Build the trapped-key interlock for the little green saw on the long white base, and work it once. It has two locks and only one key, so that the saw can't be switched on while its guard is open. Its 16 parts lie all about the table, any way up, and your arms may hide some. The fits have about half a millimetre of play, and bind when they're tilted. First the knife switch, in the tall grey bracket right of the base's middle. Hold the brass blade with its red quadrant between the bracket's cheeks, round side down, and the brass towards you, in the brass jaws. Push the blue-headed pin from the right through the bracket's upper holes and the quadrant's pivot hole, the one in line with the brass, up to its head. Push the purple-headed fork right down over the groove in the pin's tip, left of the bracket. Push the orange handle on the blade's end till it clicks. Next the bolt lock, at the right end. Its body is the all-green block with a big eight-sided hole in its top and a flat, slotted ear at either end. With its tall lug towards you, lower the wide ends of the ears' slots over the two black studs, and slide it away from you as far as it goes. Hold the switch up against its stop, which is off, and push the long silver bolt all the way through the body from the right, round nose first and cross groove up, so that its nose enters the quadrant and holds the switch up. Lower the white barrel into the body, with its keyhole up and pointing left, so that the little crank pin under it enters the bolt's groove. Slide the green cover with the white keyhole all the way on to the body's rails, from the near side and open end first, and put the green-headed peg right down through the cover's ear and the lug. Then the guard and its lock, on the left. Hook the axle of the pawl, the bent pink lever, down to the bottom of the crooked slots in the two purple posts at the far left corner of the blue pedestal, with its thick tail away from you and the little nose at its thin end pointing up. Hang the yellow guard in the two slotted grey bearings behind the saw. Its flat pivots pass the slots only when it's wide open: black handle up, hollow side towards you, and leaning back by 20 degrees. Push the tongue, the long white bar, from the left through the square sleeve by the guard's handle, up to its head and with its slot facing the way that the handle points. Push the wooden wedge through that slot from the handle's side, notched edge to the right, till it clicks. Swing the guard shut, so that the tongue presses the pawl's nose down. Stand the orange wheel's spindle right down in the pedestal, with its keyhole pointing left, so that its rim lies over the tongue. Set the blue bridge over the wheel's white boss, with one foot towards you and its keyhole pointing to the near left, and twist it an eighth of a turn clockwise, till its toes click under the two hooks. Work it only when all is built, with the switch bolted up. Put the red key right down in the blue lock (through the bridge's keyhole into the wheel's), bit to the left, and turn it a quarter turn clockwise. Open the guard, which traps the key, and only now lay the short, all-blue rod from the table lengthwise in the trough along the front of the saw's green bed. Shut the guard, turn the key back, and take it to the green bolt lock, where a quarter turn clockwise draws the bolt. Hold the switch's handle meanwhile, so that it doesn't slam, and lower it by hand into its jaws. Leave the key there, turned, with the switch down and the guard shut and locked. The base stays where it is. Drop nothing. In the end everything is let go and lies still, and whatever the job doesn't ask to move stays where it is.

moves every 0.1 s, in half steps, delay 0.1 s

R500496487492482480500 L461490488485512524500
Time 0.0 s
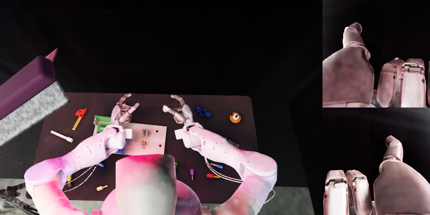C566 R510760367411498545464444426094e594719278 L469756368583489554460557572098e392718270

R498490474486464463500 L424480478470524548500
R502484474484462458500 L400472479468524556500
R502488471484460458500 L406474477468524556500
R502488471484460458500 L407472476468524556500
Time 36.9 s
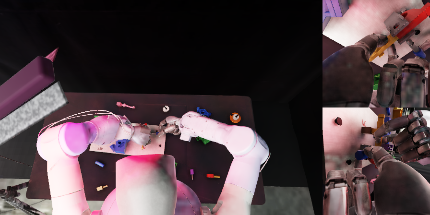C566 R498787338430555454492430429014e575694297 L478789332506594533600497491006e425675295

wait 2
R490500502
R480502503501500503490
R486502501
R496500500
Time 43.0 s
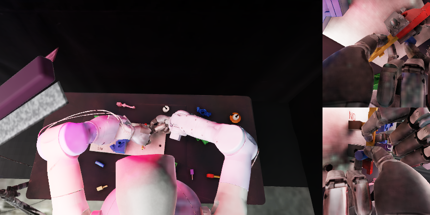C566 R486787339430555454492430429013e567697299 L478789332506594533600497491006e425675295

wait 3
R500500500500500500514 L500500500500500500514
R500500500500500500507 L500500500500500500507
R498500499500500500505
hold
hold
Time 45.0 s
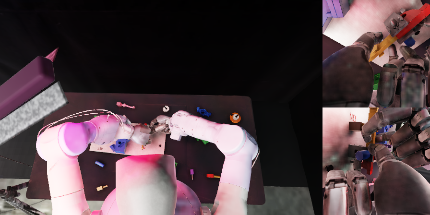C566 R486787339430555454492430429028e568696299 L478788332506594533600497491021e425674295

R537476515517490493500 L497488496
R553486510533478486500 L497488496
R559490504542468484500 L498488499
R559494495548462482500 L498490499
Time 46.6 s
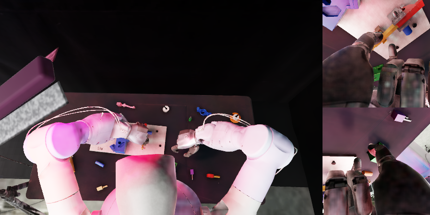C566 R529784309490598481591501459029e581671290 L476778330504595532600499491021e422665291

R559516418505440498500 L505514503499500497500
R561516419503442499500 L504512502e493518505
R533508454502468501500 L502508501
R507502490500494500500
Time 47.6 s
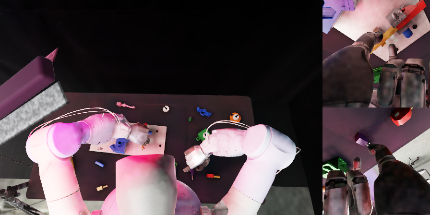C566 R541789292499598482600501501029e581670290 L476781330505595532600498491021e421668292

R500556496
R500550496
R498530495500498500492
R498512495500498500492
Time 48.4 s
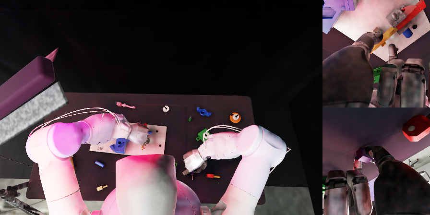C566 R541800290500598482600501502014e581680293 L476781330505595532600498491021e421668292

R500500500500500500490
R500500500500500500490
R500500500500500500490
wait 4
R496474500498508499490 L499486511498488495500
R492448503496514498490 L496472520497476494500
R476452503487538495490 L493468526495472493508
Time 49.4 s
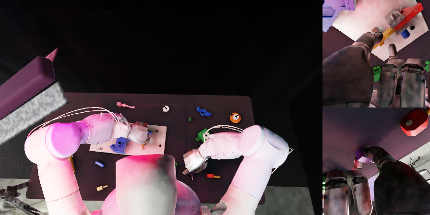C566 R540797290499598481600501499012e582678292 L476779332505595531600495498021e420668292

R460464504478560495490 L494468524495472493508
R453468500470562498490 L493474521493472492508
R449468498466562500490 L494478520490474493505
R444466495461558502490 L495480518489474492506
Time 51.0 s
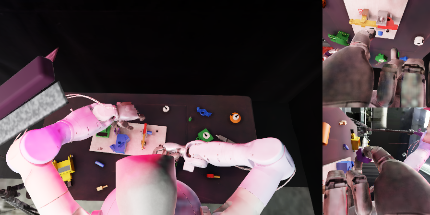C566 R492766299416513448529429436012e594694285 L469766345515599497570491571048e406669286

R458478537443534522490e497550496 L487496502479482489500
R463480539442534524490 L487498502481482490505
R464482542443534526490 L486498501481480490500
R468486544444532529490 L487498500479482489505
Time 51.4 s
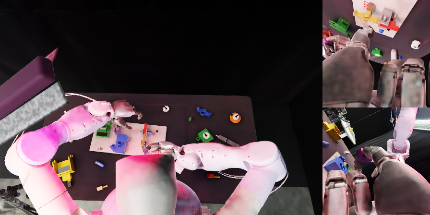C566 R483762308406480474529412463012e593703285 L466765345524596485559498581053e403672286

R472488544444530529490 L487500500477482488500
R478490545444530529490 L487500500477482488505e477528492
R480492546445530532490 L488500498479484489500e475530491
R485496546446530535490 L488502498477484488500
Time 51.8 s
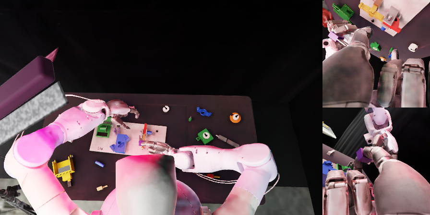C566 R478759318411455511544411494012e589712285 L463765345534590473548508587059e400676284

R489496546446530535490 L490502497478484486500
R494500546447530536490 L490502497478486486506
R495502545449530536490 L490502497478486486506
R498506542448530538490 L495504497478486486505e486534493
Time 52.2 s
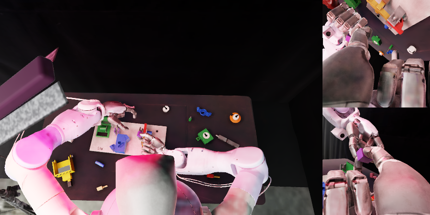C566 R476759329432446550567428514012e585720284 L461765345547580463539519590063e397681283

R501508541448530538490 L495504497477486483500e484538492
R503512538449530536490 L495508497477488483500
R503516533449532536490e482546479 L499506497479488484500
R504520527449532536490e479548475 L502506496480488483500
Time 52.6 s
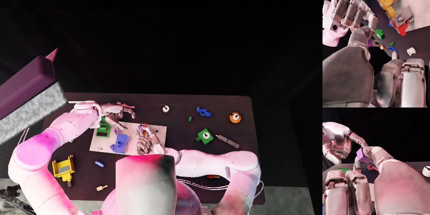C566 R477762338462458582588457519012e581729282 L460766344559567456533530590066e395688283

R504524522449532536490 L502508496478488482500e492542494
R501526512447534536490 L506510497478490482500e495548493
R497528505446532535490 L510514498478490482500
R492530494445530532490 L514512499479488480500
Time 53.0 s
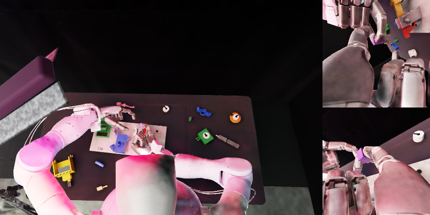C566 R478767342493488599599488506012e576738277 L461768344571551452530540587066e395695282

R490532485444530529490 L515512497481488481500
R492518489467518516490 L508508497489494490500
R496504495493504505490 Le497518494
Le495514493
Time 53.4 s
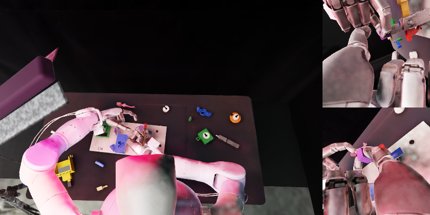C566 R476772340508518598600504491012e571743275 L464770343578539451529546584066e396700282

hold
hold
hold
hold
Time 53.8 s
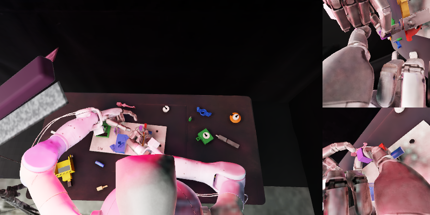C566 R476772340508518598599504491012e571743274 L463770343579538451529546584066e395702281

hold
hold
hold
R500510500502500496490
R500518500506500494490
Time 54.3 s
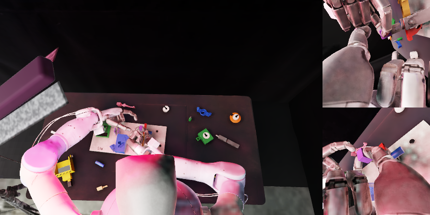C566 R476773340508518598600504491012e571743274 L464770343579538452529546584066e395702281

R500512500
hold
hold
hold
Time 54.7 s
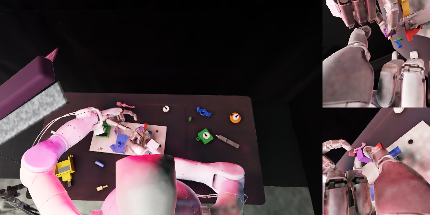C566 R476775340509516598600502491012e570744274 L464770343579538452529546584066e395702281

R500502500
R498504499
R498506499
R500508500
R500506500
R500506500
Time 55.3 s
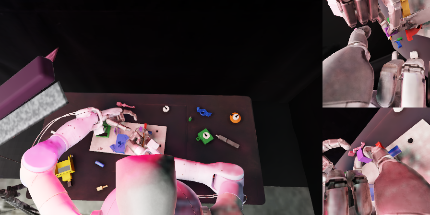C566 R476776340509516598600502491012e570744274 L464770343579538452529546584066e395702281

R500506500
R500508500
R500508500
R500508500
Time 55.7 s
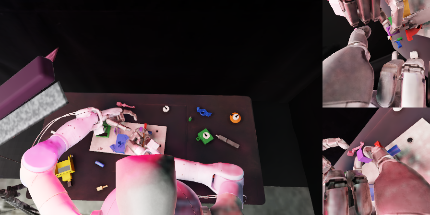C566 R476777340509516598600502491012e570744274 L464770343579538452529546584066e395702281

R500506500
R500506500
R500508500
R498508499
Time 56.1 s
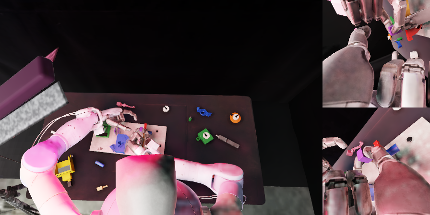C566 R476778340509516598600502491012e570745273 L464770343579538452529546584066e395702281

R500508500
R500508500
R500500500
R500500500
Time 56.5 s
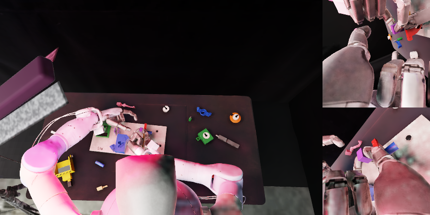C566 R476780340509516598600502491011e569745273 L464770343579538452529546584066e395702281

hold
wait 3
R500504500
R502506501501500503490
R502506501
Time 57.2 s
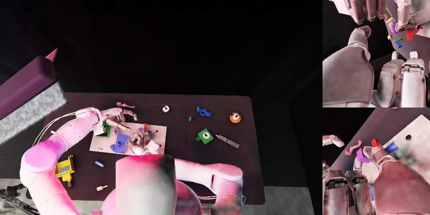C566 R476780340509516598600502491011e569745273 L464770343579538452529546584066e395702281

R500506500
R500506500
R500508500
R500504500
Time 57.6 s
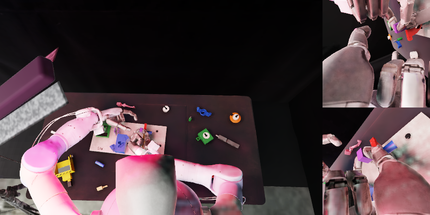C566 R476781340508515598600503491011e569746272 L464770343579538452529546584066e395702281

R500500500
hold
hold
hold
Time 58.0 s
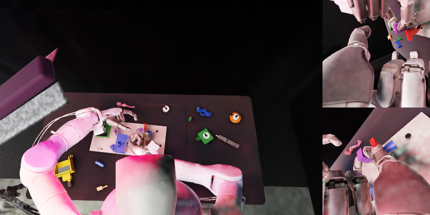C566 R476781340508515598600503491011e569746272 L464770343579538452529546584066e395702281

R500500500500500500514
R500500500500500500507
R500500500500500500505
hold
hold
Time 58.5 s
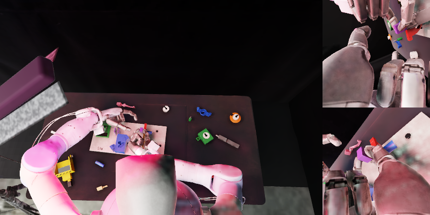C566 R476781340509515598600503491016e569746272 L464770343579538452529546584066e395702281

hold
R500498500500500500513
R501496498500500500513
R501496498500500500507
R503496499
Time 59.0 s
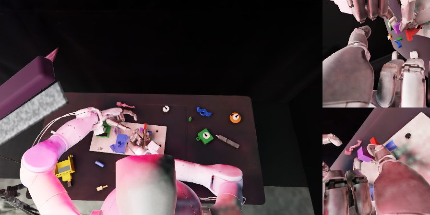C566 R476781340508515598600503491026e569746272 L464770343579538452529546584066e395702281

hold
hold
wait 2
R500488491
R499476481
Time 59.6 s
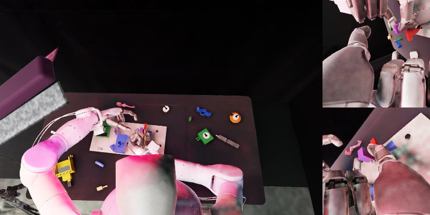C566 R476780339508515598600503491027e570745272 L464770343579538452529546584066e395701281

R512470481 L479496480517518520500
R525466484501502498500 L459492458533536540500e465458477
R558472506502506496500 L463488463543540539492e465458472
R586478525501510494500 L475492466545540535492
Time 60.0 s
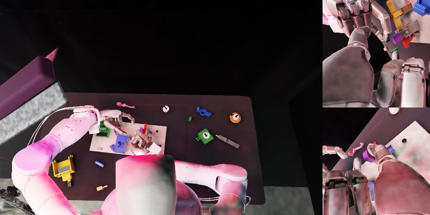C566 R481774336510515598599502490027e575743272 L458770337560560447536538585065e391696279

R598482533501510494500 L490492468547544531493
R596482533501508494500 L500492470548546525500
R594474527501508494500 L512496468547550518495
R594468523502508496500 L520498467546554515500
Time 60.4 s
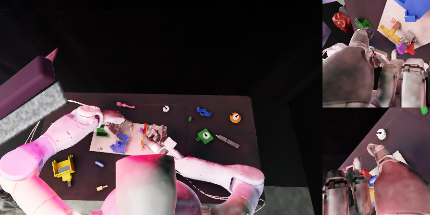C566 R501769342517514598599498483027e588736269 L457769330527587459558519579055e388688276

R592458515503508499500 L527502462544556512495
R587450507502506501500 L531504458540558510500
R544442485504498514500 L533512450536562505495
R504434466506490528500 L534516444530566502500
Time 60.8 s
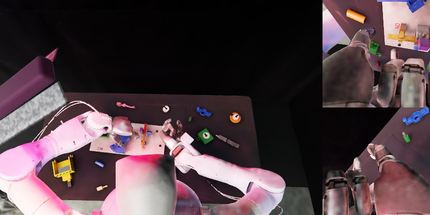C566 R518759344521512597598500479027e600728263 L462770322506598482586504551047e388683276

R456452463507482533500 L528524434524568501500
R420468467511476535500 L523532426520570501500
R416478483519464524500e484528496 L515540420513570500500e541480533
R430482499531456510500e488518501 L511546415507572499500e553476541
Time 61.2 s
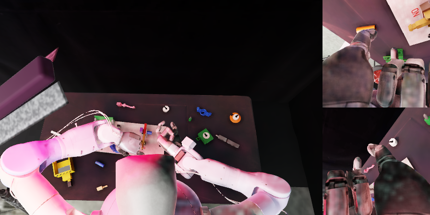C566 R507750338503507600597524496027e603727260 L468776307500600498600500501044e392683280

R463490501519474503500 L503554413504572502500
R491498500504494500500 L496562410499572502500
L497536446497542501500
L499508486500510500500e519492510
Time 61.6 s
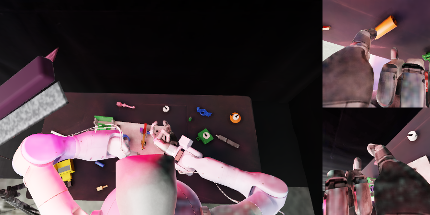C566 R501748338488496599596525513027e601729260 L468787290500600500588500453044e402682287

Le509490505
hold
hold
hold
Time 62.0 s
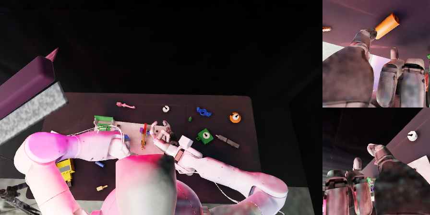C566 R501748338488496599596525513027e601729260 L468787289500600501588501452044e404681288

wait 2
L496526498
L490554497
L493560496e538520522
L497554496e548514525
L499530497500502500489
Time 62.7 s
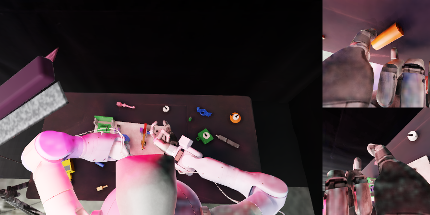C566 R501748338488496599596525513027e601729260 L467797288500600501588500452044e408685291

L498512495500502500489
L499504497500500500490e528484510
L499504497500500500495e538478513
L500500500500502500472
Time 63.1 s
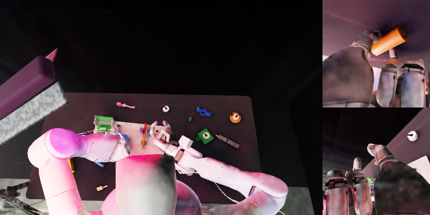C566 R501748338488496599596525513027e601729260 L467800287500600500587500451028e413685293

L498500499500500500475
L500500500500500500481
L500500500500500500481
L500500500500500500481
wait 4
R496518486502478483509
R491536475504456466509
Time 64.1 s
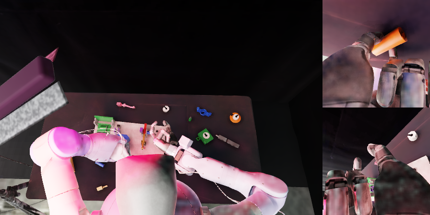C566 R500749337484496599596523516029e602728260 L467800287500600501587500451021e416683294

R494542472504450459512 Le526486507
R494542472504450459508 Le531484510
R493544474505450460512
R493542474505450460509
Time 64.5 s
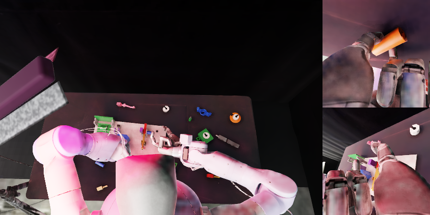C566 R498758331449503586586495551043e606721261 L467800287500600500587500451021e418681294

R494542472505450460513 L500478504499498502490
R492540473505450460509 L503454508500494500490
R490540472505450460512 L521458543500474500490
R490540472505450460509 L536470573500454500490e521472502
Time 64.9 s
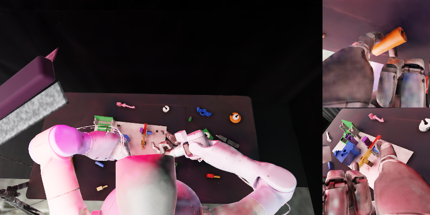C566 R497767325424520561555470578058e603717268 L468795290500600500590500456021e418677294

R490542472505450460508 L540474582502448501490e521478502
R490542472504448462505e455436580 L539474584502448501490
R490540472504448462500e439394599 L522484548500472500490
R492538476506450458500 L504496514502494501490
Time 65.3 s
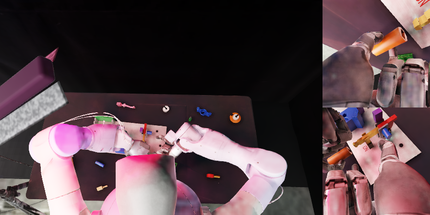C566 R494776319415543530511457590067e596710280 L476789305500600499599500489021e420674294

R494522486504472475500
R499504497501492494500
hold
hold
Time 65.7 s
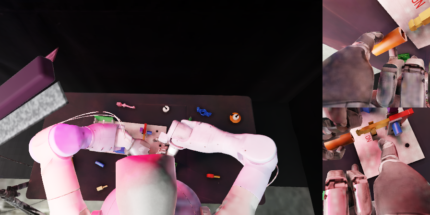C566 R493780316418554517489455589067e587699290 L476789306500600500600500491021e420674294

hold
hold
hold
hold
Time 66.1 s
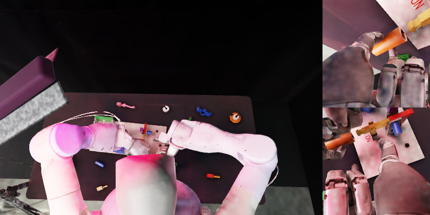C566 R493780316418554517489455589067e587699290 L476789306500600500600500491021e420674294

L499504506
L495506513504500502490
L495504509
L498502504
hold
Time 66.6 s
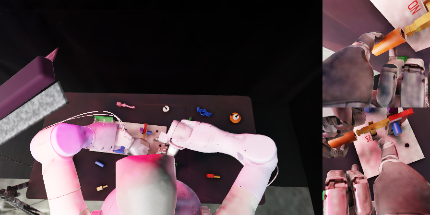C566 R493780316418554517489455589067e587699290 L476789308499600502600501491021e421674294

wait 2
L499500502
L500500504
L499500506
L502500505
L502500505
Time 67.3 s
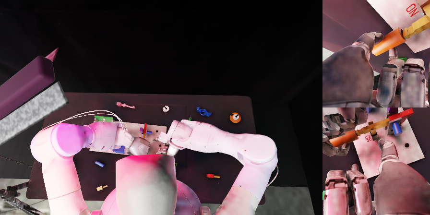C566 R493780316418554517489455589067e587699290 L475790309499600502600502491021e421674294

L501500507e514496503
L503500508e516496504
L503498508
L502498510
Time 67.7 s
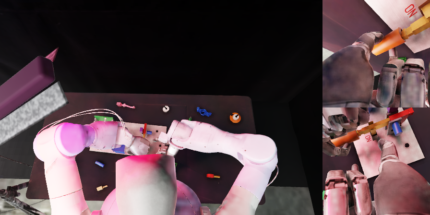C566 R493780316418554517489455589067e587699290 L476790310499600501599501490021e423674294

L500500509
L500500509
L501500507
L502500505
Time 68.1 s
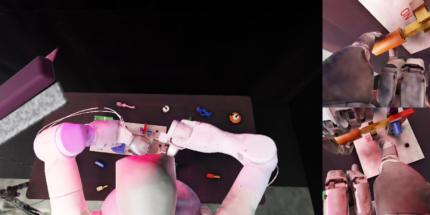C566 R493780316418554517489455589067e587699290 L476789311499600502600501491021e423674295

L502500505
L501500507
L501500507
L502500510e512500502
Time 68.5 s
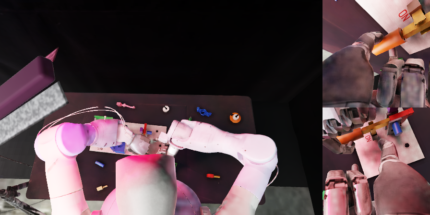C566 R493780316418554517489455589067e587699290 L476789313499600502600501490021e424674295

L501502507e514500503
L500500500
L500500500500500500490
hold
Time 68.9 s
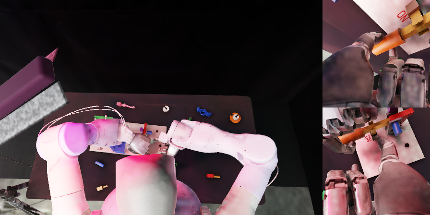C566 R493780316418554517489455589067e587699290 L476790313499600501600501490021e425674295

hold
hold
hold
L501500503
L500498504497498501490
